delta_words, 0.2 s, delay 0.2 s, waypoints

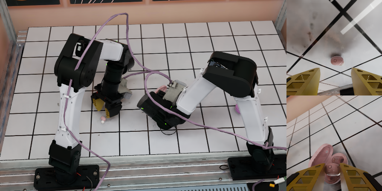R 85 1073 970, 7 38 92, 90 37 -22, 21. L -135 1086 910, -24 94 -26, 71 -1 -70, 39. Camera 1124, 0 74 67, 100 0 0

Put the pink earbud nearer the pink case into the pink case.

R right 3 down 6 away 16 cw 2 close 10 L right 0 tipaway 0 close 1
